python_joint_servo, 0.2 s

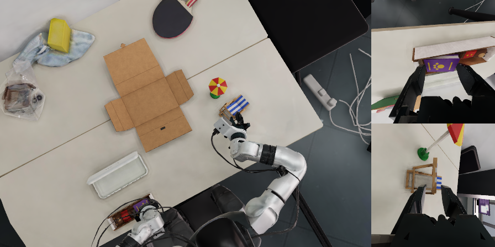R joints -48 -78 46 -25 92 52 -63, 309 -264 83, 68 -39 -61, 14 -75 64, 29. L joints -67 86 -81 -47 48 -15 -69, 194 187 44, 31 20 -93, 0 98 21, 58. Camera 223 -8 1354, 12 -7 -99, -50 -87 0
right.servo_j([-0.841, -1.356, 0.811, -0.428, 1.603, 0.912, -1.098])
right.gripper.move(0.029)
left.servo_j([-1.175, 1.506, -1.417, -0.814, 0.831, -0.254, -1.206])
left.gripper.move(0.058)

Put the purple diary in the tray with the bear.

right.servo_j([-0.834, -1.361, 0.810, -0.431, 1.599, 0.901, -1.088])
right.gripper.move(0.013)
left.servo_j([-1.173, 1.511, -1.418, -0.815, 0.831, -0.248, -1.204])
left.gripper.move(0.071)
